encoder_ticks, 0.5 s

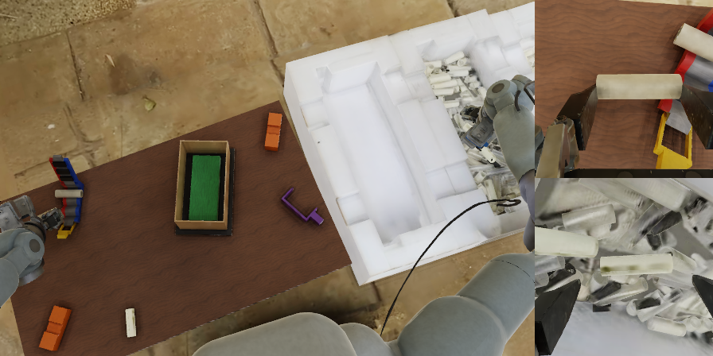R joints -13 30 -46 40 -42 34 -39, 453 -712 155, 13 -23 -96, 87 50 0, 90. L joints 147 29 -68 -89 -125 6 -23, 534 433 214, 49 9 -87, 18 -98 0, 63. Camera 98 -5 1447, 29 -9 -95, -29 -96 0
1898,2384,1528,2509,1576,2434,1610,90,3716,2378,1274,1033,625,2119,1783,63

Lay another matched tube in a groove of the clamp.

1898,2384,1528,2509,1576,2434,1610,90,3699,2401,1303,1065,755,2167,1917,22
